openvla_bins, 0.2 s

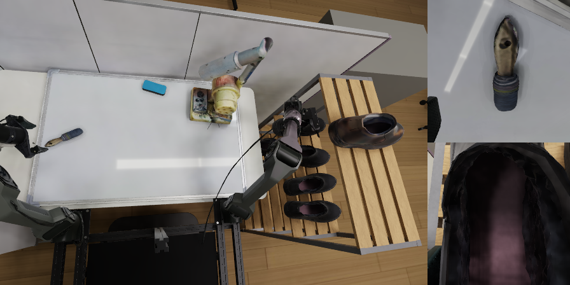R 388 -93 1104, 36 17 92, 11 97 -23, 75. L -655 -14 861, 8 8 99, -52 -84 12, 95. Camera 1057, 24 -29 -93

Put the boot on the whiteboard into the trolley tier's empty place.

135 132 144 127 128 132 87 128 128 128 128 128 128 239
